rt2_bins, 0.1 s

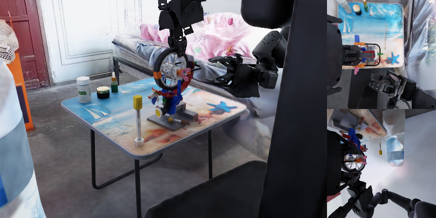R 228 -59 196, 39 91 15, -1 -15 99, 55. L 338 -18 246, -1 -16 -99, -100 3 0, 18. Camera -349 657 461, 69 -61 -40, -66 -75 0

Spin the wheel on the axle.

0 128 128 128 128 128 128 119 128 127 127 130 128 128 221
